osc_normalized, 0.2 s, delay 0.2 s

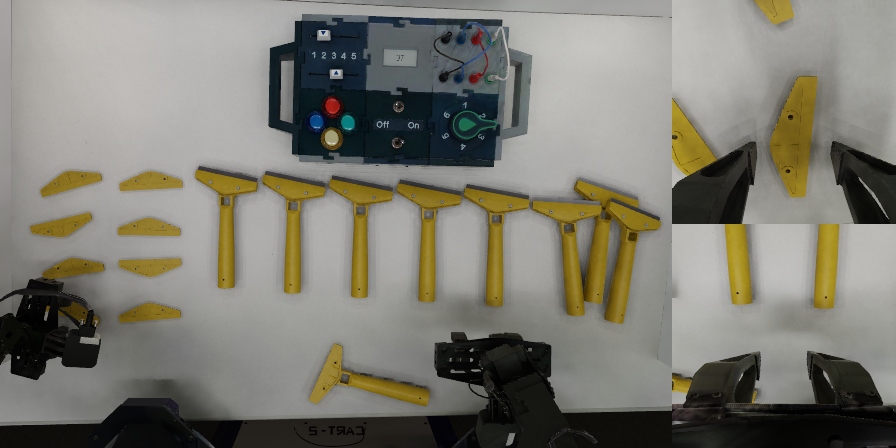R 192 -214 113, -1 0 -100, -2 -100 0, 44. L 206 456 22, 0 0 -100, -96 27 0, 51. Camera 431 -9 875, -8 1 -100, 0 -100 -1

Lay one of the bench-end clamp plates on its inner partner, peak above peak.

[0.000, 0.000, 0.000, 0.000, 0.000, 0.000, -0.25, -0.002, 0.000, -0.014, 0.000, 0.000, 0.000, -0.47]
